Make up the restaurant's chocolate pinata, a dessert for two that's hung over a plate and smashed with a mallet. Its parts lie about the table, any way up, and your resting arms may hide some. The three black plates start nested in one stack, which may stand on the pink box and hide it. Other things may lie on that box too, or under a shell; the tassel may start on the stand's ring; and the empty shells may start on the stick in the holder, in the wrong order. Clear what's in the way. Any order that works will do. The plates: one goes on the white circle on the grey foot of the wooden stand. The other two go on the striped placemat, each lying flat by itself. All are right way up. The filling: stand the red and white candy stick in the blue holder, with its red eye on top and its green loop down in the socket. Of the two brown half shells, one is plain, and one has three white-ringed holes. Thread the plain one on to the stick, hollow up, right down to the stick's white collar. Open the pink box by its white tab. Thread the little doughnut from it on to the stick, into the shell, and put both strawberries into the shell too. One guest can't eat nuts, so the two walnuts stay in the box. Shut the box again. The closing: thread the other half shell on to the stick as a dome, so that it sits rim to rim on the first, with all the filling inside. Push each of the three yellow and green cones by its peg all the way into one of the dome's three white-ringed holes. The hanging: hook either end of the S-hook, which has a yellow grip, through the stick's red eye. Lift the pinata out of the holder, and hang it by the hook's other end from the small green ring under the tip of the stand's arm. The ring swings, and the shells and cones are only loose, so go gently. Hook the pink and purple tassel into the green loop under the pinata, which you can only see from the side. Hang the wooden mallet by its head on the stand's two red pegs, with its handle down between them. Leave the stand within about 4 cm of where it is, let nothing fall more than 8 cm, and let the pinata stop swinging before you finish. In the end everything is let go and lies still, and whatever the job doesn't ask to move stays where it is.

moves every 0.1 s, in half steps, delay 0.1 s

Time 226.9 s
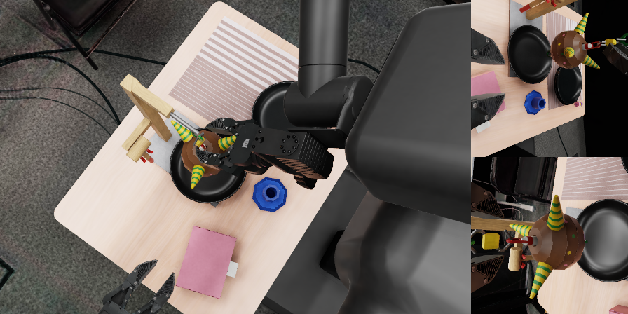C578 R485689299434570529462503408049e544619362 L465704237548558566581500441039e470603163

hold
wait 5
R511488494 L504512505509502511500
R521478488 L509522511519502521500
R532470485 L515528509519502521500
R540466486497498500500 L515528506518502519500
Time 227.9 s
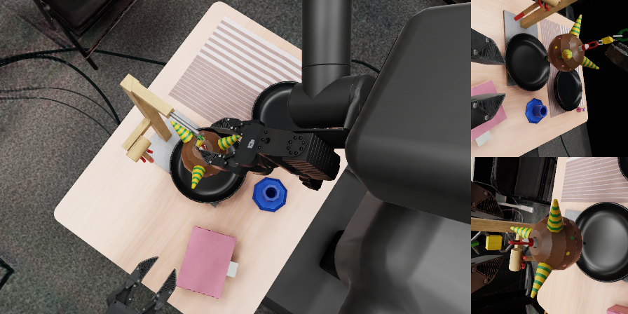C578 R488686298435570530461503408049e545619363 L465706239542557571580514442039e468605165

R553500512485496497500 L512524506518502519500
R562534540475496494500 L514524505518502519500
R545532541485500494500 L510516503510500510500
R518510519 L506508501
hold
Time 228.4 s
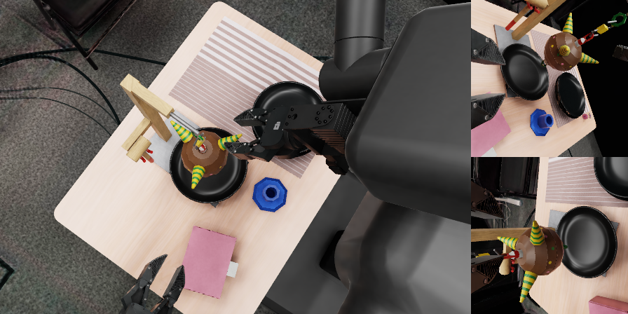C578 R499688302436574520464493407049e557617372 L468711241535552578576532444039e466609169

Re490496497
Re490496497
R499500496
R529530521486496498473 L504508505509502508500
R558562548471494495473 L507518509516502518500
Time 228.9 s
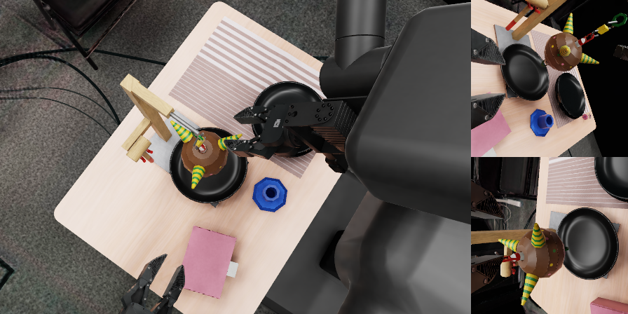C578 R499689303435574517465491407046e561615373 L468711241534552579576534445039e466610169

R579580585469500489479 L515526509519502521500
R578578586469500489492 L512526509519500521500
R574578592471500489500 L515534513527502527500
R574578592473500491500 L519544518534502537500
R571576591471500492500 L526548517534504537500
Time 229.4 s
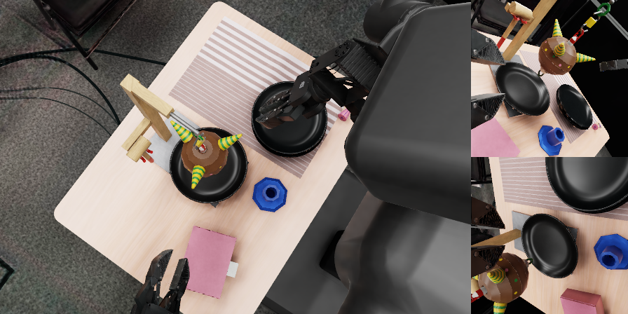C578 R517707318440579489469464412023e596605381 L469718245523540589564563455039e466618174

R571578591470500491500 L528546513533504535500
R569578591471500492500 L519534511523502526500
R569578588471498492500 L517524505513502513500
R575580586470496491500 L506510501505500506500
R576584580470494491500 L504506499e506506495
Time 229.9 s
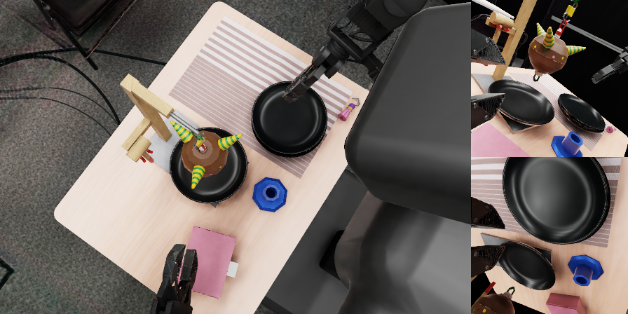C578 R534725338445575463468441426023e607603379 L474725248518524595546584470039e468630181

R573586577470492491500e405552508
R575586573469492489500e398578496
R573584567471490489500
R571582559474492490500
R548564536481492492500
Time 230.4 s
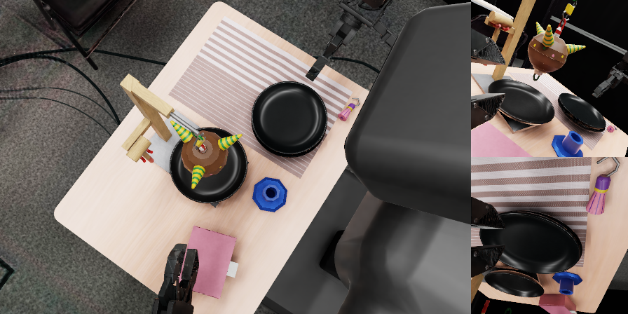C578 R552743358451564441467423445023e589619378 L474726248517524595546584470039e468630180

R532546515489494493500
R511524501495496497500
R499512493
R490504490
R487502490
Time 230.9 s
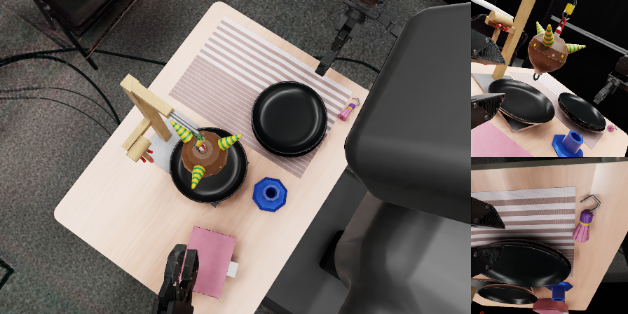C578 R559750363455561435465421450023e584635369 L474726248517524595546584470039e468630180

R487502490
R487502490
R487502490
R488502491
R493502495
R498502497
R496500495
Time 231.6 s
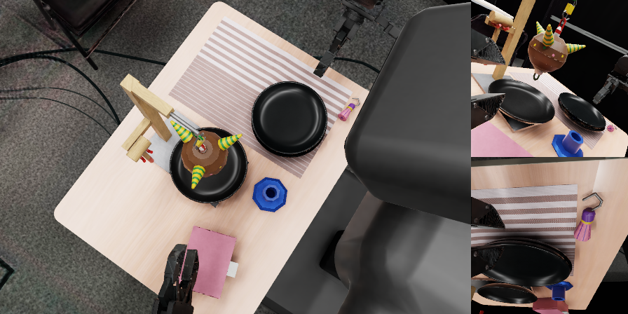C578 R558750362455561435466421450023e584636369 L474726248517524595546584470039e468630180

R496500495
R495500497
hold
hold
hold
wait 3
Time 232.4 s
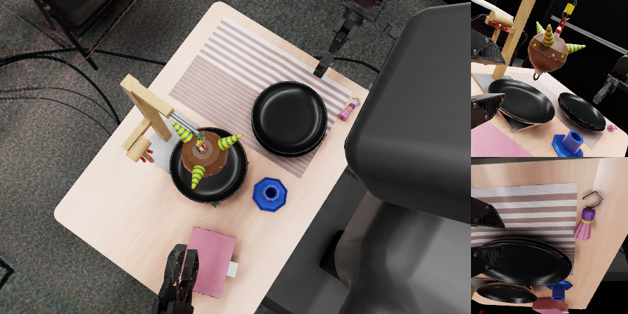C578 R558750362455561434466420450023e583636369 L474726248517524595546584470039e468630180

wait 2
R491508489
R484518477
R479522466
R482522464
R486512473
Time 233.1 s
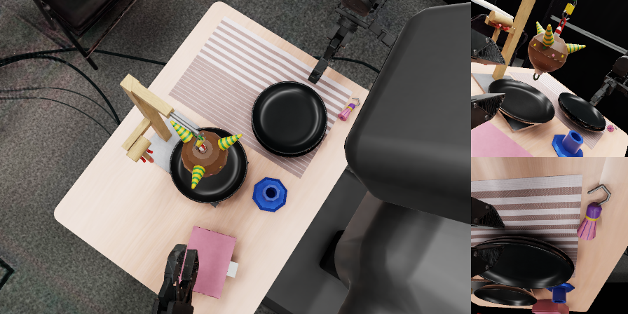C578 R554753358455561435466421450023e582637367 L474726248517524595546584470039e468630180

R492504481
R493500485
R493500488
R495498491
R498498494
